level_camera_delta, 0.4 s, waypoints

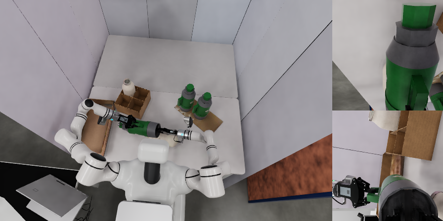R -24 1184 460, -93 27 25, 30 95 8, 32. L -162 1148 484, 76 65 -7, 21 -15 97, 16. Camera 1354, 2 89 46, 100 -2 0

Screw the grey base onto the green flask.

R493503501501500500468 L500500500500500500484
